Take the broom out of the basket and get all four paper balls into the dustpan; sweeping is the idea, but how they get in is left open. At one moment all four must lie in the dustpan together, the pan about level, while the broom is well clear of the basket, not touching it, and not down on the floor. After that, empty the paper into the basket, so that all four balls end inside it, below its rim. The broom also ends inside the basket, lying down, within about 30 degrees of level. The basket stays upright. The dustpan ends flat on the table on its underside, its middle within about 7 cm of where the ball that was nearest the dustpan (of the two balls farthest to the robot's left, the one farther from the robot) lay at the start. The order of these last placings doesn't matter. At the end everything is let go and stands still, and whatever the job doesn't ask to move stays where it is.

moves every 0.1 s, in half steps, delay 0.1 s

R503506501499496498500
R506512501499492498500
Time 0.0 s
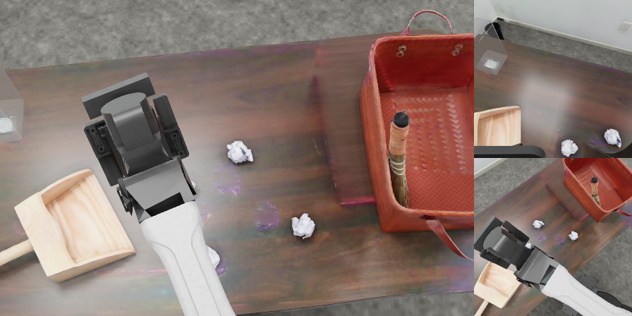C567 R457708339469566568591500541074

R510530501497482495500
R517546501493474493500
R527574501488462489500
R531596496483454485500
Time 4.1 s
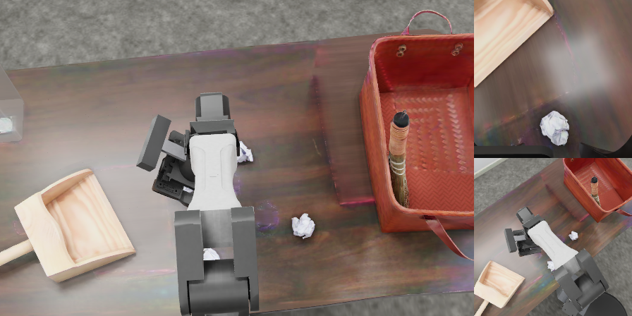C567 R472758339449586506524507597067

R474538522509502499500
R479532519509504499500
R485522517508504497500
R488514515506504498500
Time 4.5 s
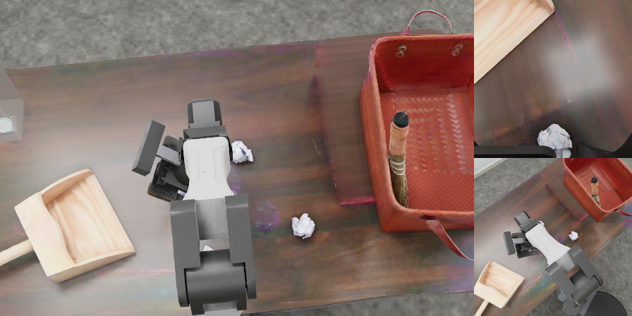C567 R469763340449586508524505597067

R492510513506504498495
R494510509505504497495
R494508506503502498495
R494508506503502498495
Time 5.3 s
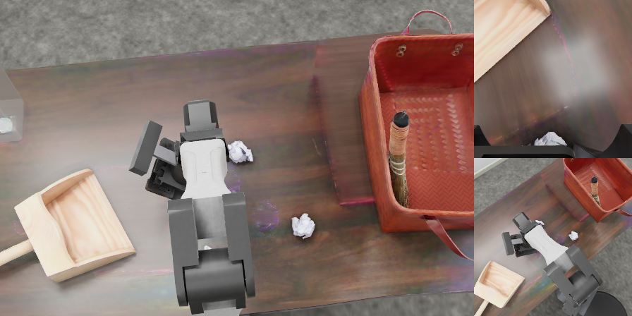C567 R468764342449585510524503597044

R504504499501502497495
R504502499501500497495
R503500498499500498495
R501500494497500499495
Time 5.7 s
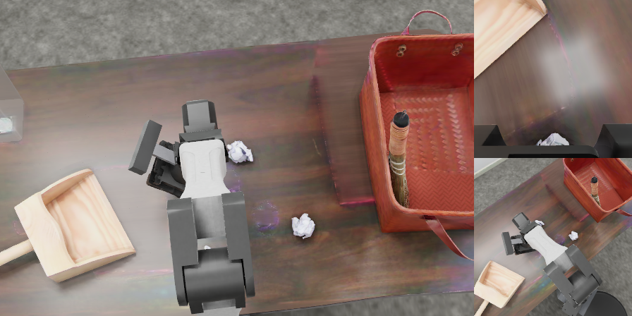C567 R468764342449586511525502597039

R502500496499500498495
R502500496499500498495
R502500496499500498495
R501500494497500499495
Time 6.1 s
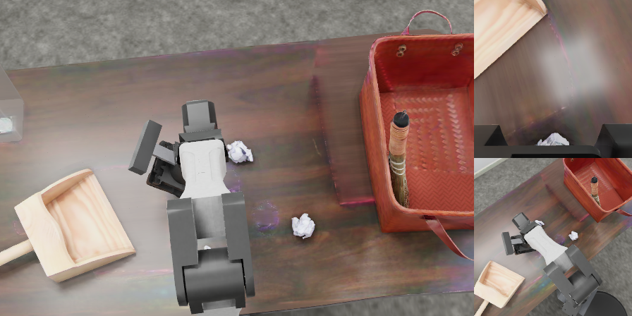C567 R468764342449586511525502597036

R501500494497498499508
R498488494
R497476492
R487450487499496498500
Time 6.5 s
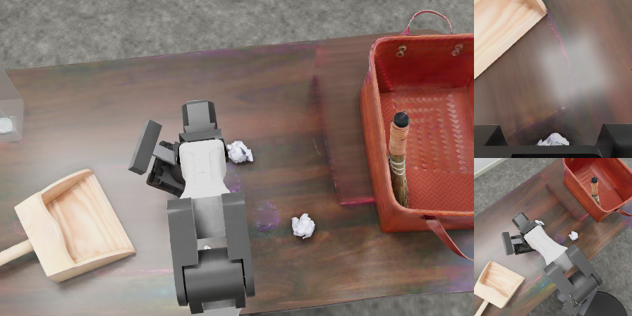C567 R468764342449586511525502597036

R474426481499492498500
R451408470500482500500
R434396472503472501500
R423414467504466502500
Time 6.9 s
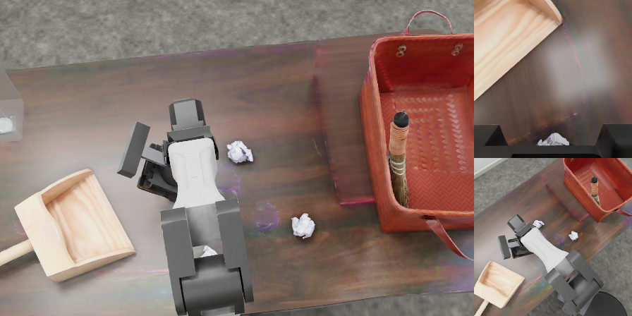C567 R463759339451587506519504598036

R420438459503462501500
R437456458502466499500
R436462461503464501500
R434460469507462500500
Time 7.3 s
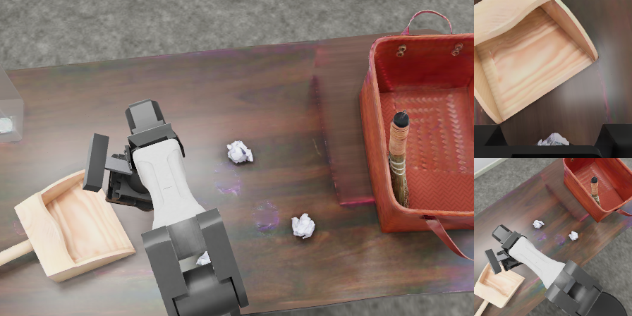C567 R450754331452587494500507600036

R435460478508464502500
R430464474508462502500
R434470476507464503500
R438476474506464501500
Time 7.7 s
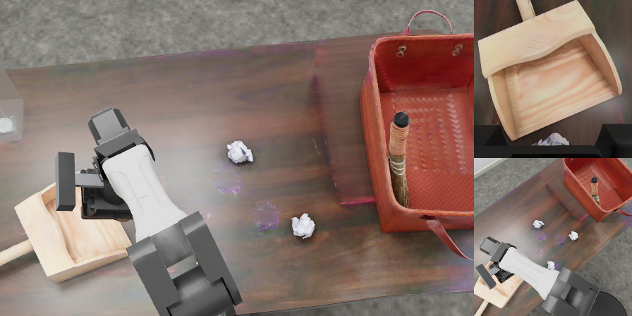C567 R439751325453588487481504598036

R457482485503474501500
R465484490503478501500
R470484491503480501500
R468482492503480501500
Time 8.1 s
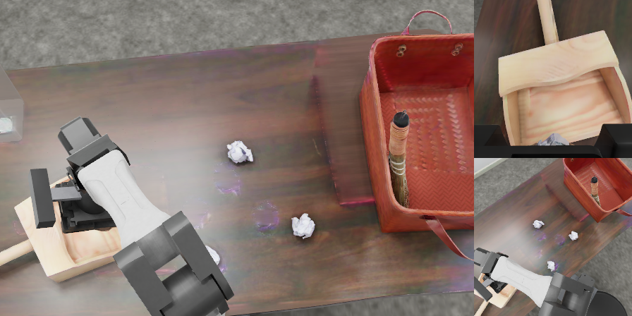C567 R433751322455588483471504596036

R468482492501480502500
R472482494501484502500
R479484497501486502500
R480484494502486503500
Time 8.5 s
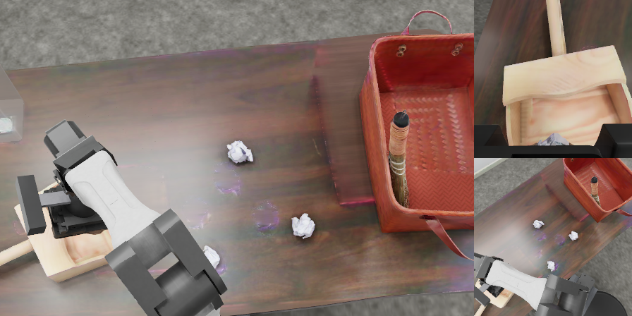C567 R429751320457588480464504593036

R478484495502486503500
R478482495502486503500
R480482499502488503500
R485482503502490503500
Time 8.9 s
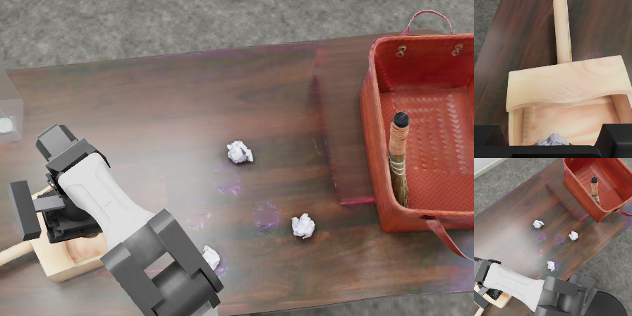C567 R427751319458588478460504592036

R491482504502492503500
R491484504501494502500
R492484503501494502500
R492484505502494503500
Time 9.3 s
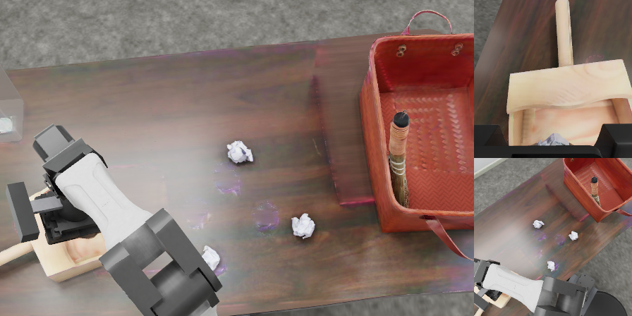C567 R426750319459588477459504591036

R493486504
R497490499
R499494498
R499496498
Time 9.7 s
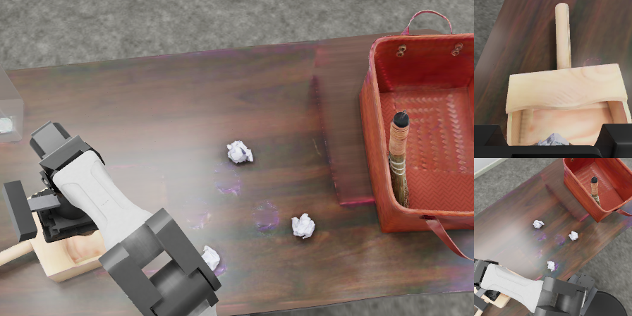C567 R426749319459588477457503590036

R497496499
R497496499
R497496499
R497498499
R497498499
R497498499
R497498499
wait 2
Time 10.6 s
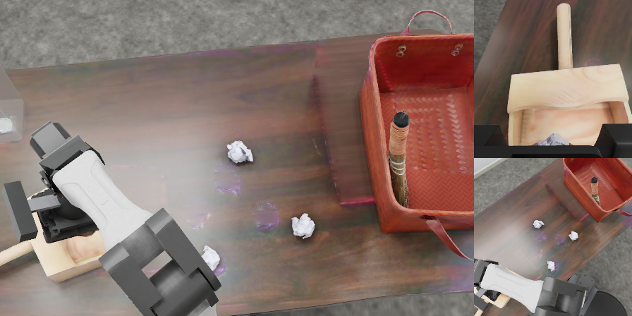C567 R425749319459588477456503590036

hold
R497504499
R496510501
R492526498
R485542495
R483556492
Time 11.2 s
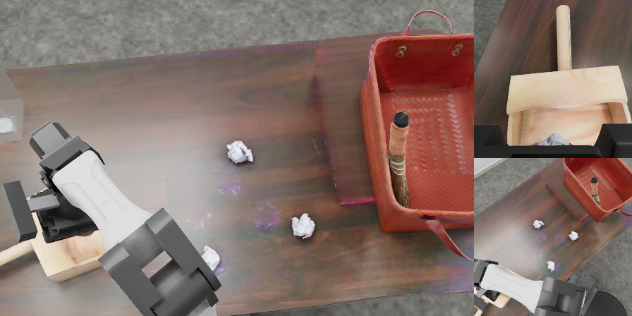C567 R424750319458588478456501590036

R485566491
R487562494
R491556497
R493546497
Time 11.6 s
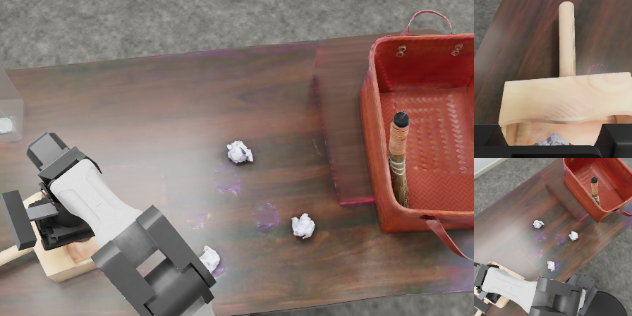C567 R422755318458588477455501589036

R496542498
R501536497498504497515
R504532495497504495515
R506530494497504495509
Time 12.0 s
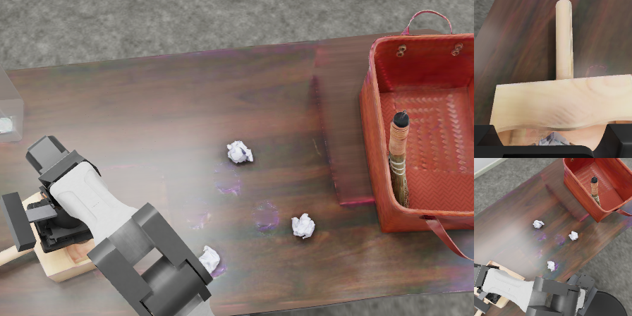C567 R421757319456587478455500589047

R507528493497504495500
R507528493496504493500
R509528492496504493500
R507524493497504495500
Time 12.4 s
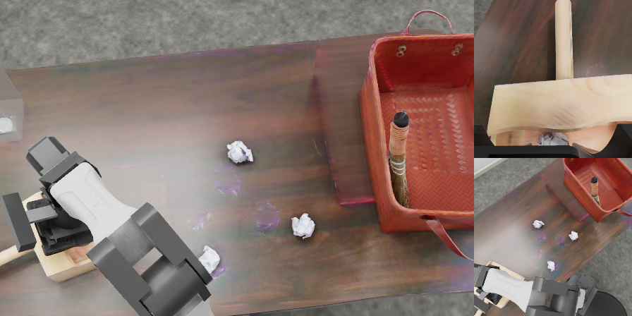C567 R421759318457587478456501590050

R509504496
R509482503
R521454510502502499500
R538430514503504498500
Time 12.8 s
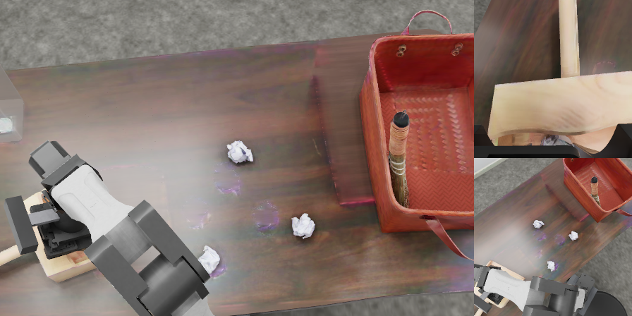C567 R422761317458588477456503590050

R559420514503508498500
R578412521507514500500
R580422519509512499500
R590446510507512496524
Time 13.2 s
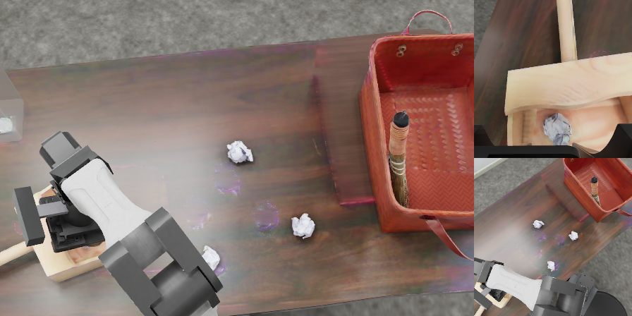C567 R430752319456588480463503593050

R600470499503512491524
R613484493501516490514
R594486494501512490500
R589482497504510492500
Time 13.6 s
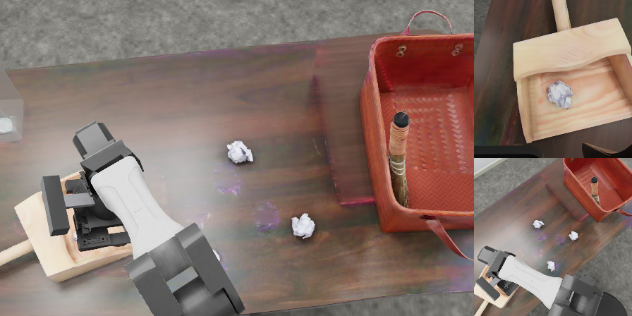C567 R443750319457589484473505596075

R590482498504510492500
R606484497504514492500
R590484498504510492500
R589484494503508491500
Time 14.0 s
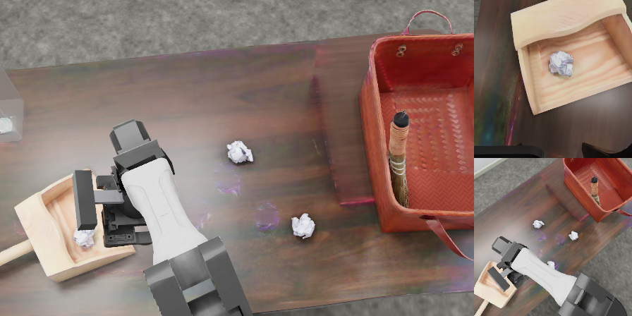C567 R453750320457589487481504598075

R589484494503508491500
R604486491503512491500
R587486491503510491500
R586486489503508491500
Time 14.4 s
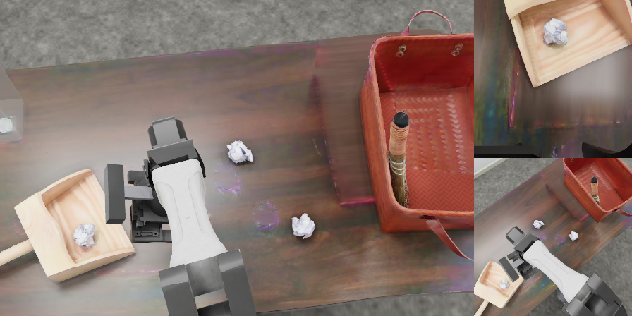C567 R466750321458590492490504599075

R588486488502508492500
R602486488502512492500
R585486487502508492500
R581486485502506492500
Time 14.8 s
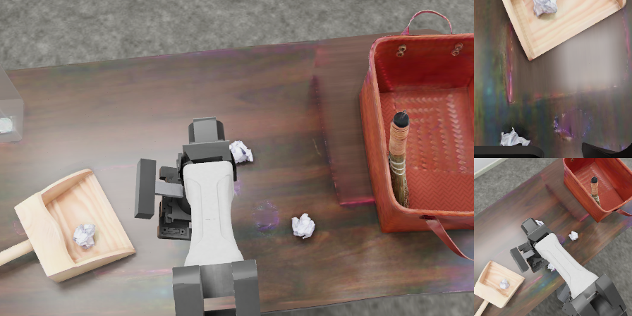C567 R478750322459591496499504600075

R583486484502506492500
R598486486501512490500
R578486485501508490500
R578486487501506490500
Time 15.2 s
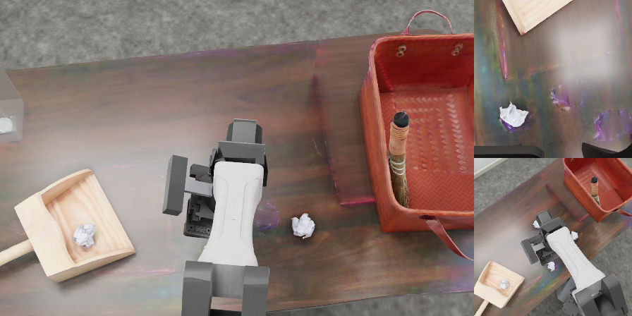C567 R492750321461592500510504599075

R582486490499506491500
R599484490499512491500
R580484495500508493500
R578484499502506492500
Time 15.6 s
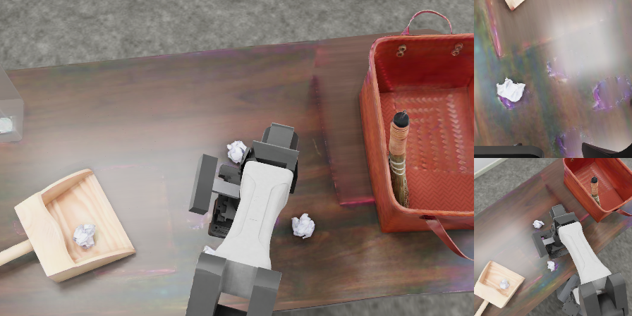C567 R502750320463593502517504598075

R582484501502506492500
R594484501501510490500
R581484500501508490500
R570482497499504491500
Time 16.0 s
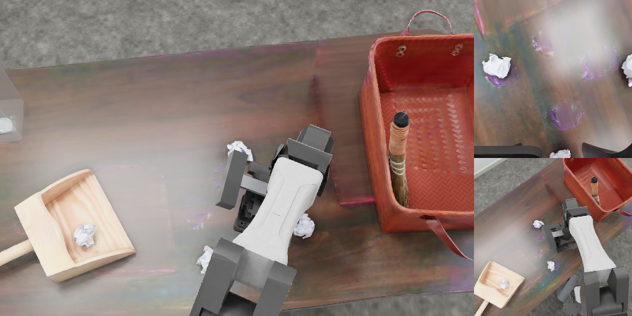C567 R514751321466594506525503597075

R560482497500502493500
R557484496498504494500
R552484495498504494500
R543484493
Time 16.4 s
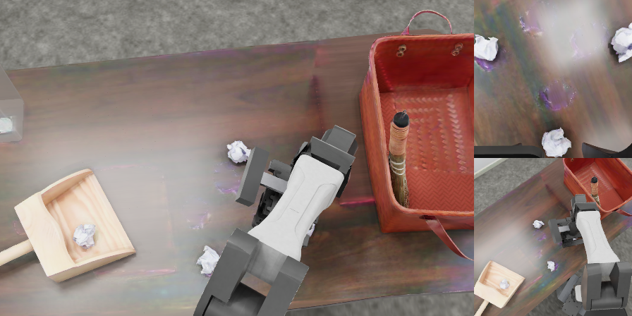C567 R522751322467594508530502595075

R539482494499500496500
R536482493499500496500
R533482492
R532484494498500494500
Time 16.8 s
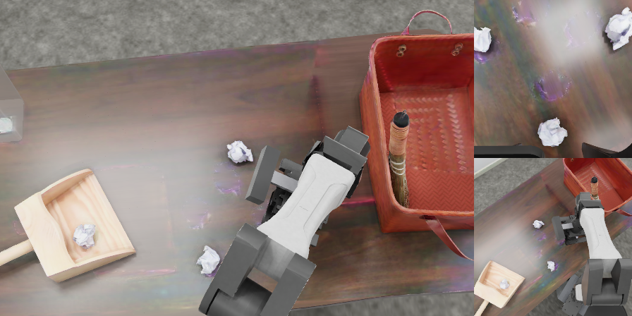C567 R526751322468594509532502595075

R533484492497502495500
R529484493
R524484494
R519482492
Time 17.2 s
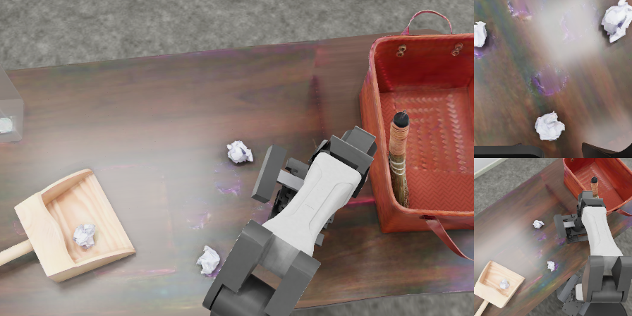C567 R528751322469595509534502594075

R516482492
R516482492
R516484492
R513486494
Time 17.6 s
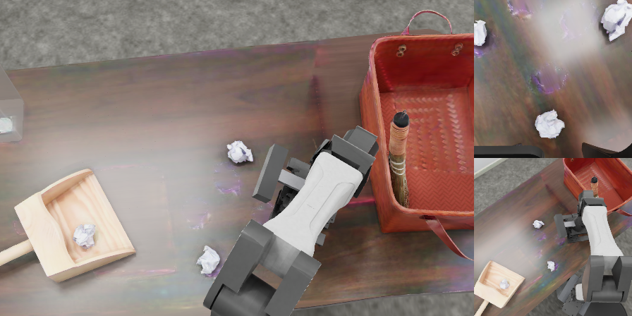C567 R529750322470595509534502594075

R506492494
R502496496
hold
hold
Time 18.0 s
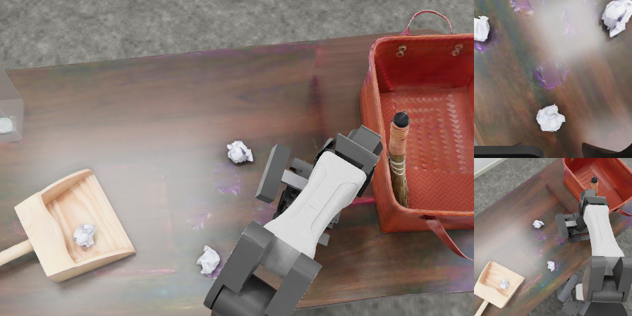C567 R530749321470595508533503594075

hold
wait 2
R492528503503500501495
R483558504503500501495
R479568502500500500495
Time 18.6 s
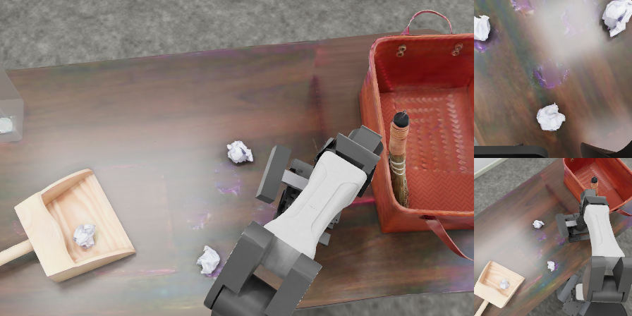C567 R530749320470595508533503594069

R477574505
R482570517
R483558518505502497500
R485548514
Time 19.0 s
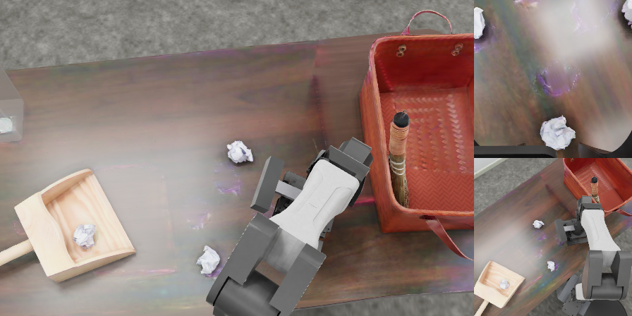C567 R528759319469595506532505595066

R490534514505502497500
R490526511
R488522508502502499495
R488518503501502502495
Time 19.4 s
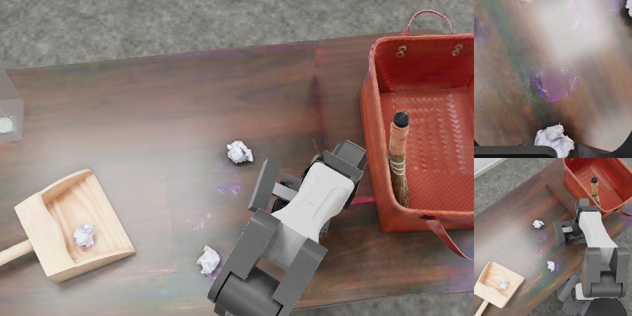C567 R528762321471595508532502595065

R487518502501502502495
R487516502500502500495
R488516500498502501495
R488512500498502501495
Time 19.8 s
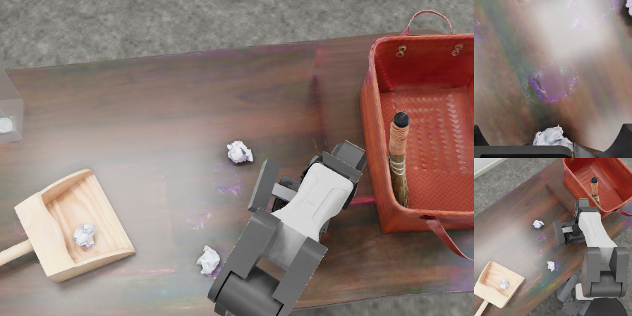C567 R527763320471595508533503594050

R494508502500502500495
R497504499500502500495
R498502501500500500495
R500500500501500502495
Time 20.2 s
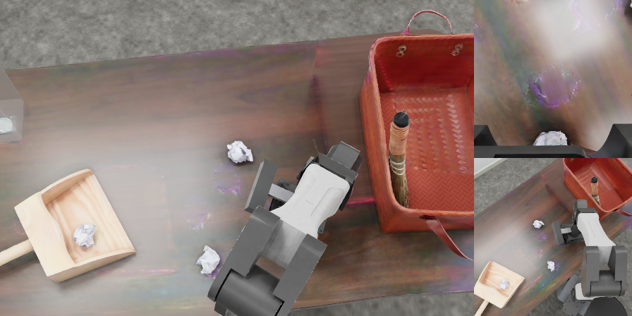C567 R526764321471595508534503594044

R500498500500500500495
R500498500501500502495
R500498500501498502495
R500498500500498500495
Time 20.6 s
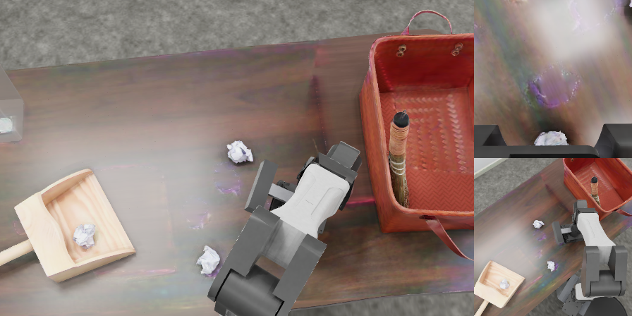C567 R526764321471595508534503594037

R500498500500498500495
R500500500500500500495
R497488499500500500508
R496476501
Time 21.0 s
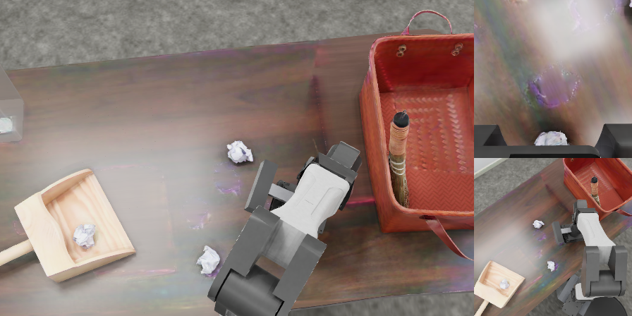C567 R526764321471595508534503594037

R482452502501498502500
R469428504501494502500
R442410510504490502500
R419402512505486504500
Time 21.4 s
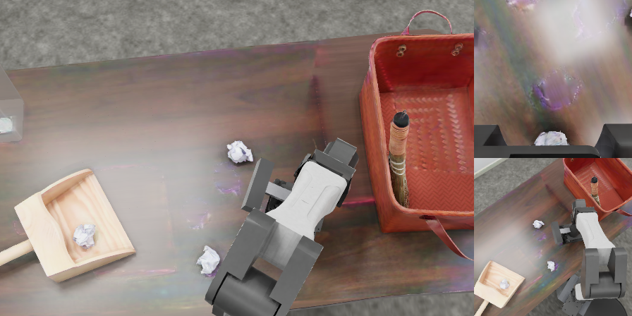C567 R523759322471595507530503595037

R405424508503484508500
R400448504499484510500
R402464500498486511500
R403470501499486510500
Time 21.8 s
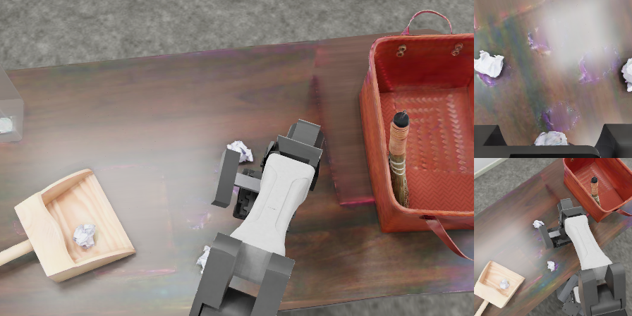C567 R508752324468595503518503598037

R403474501501486509500
R403478501502486511500
R433482496499494510500
R433484493499494510500
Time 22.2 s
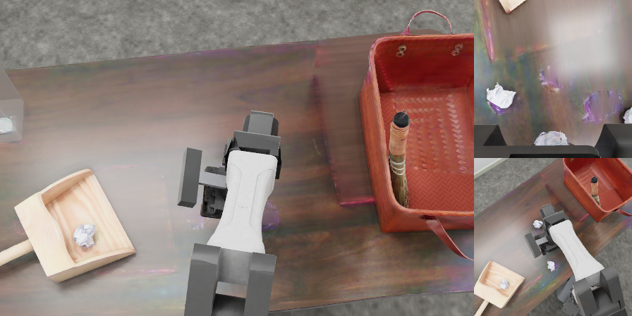C567 R493750326465594499506503600037

R427486495498492508500
R410486497499486510500
R428486499501490509500
R431486504501492509500
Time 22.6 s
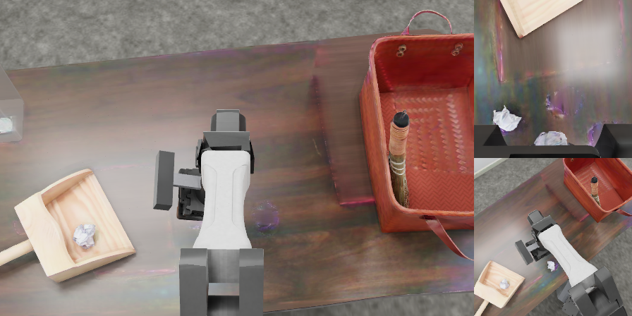C567 R484750325463593495498505600037

R428486511503492508500
R413486517504488509500
R427486519504490509500
R428486526505492511500
